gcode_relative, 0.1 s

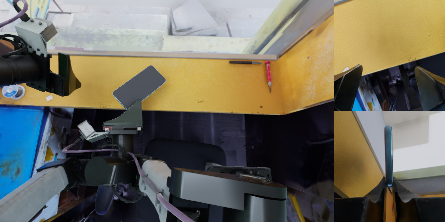R 208 77 109, 99 10 -6, 8 -25 96, 9. L 273 287 140, 53 -18 -83, -32 -95 1, 86. Camera 92 -24 557, 22 3 -97, 4 -100 -2

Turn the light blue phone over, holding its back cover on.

T1 G91 G1 X-0.1 Y-5.8 Z-11.4 A-1.9 B0.1 C-0.3 S0.0
T2 G91 G1 X0.0 Y0.0 Z0.0 A0.0 B0.0 C0.0 S87.0
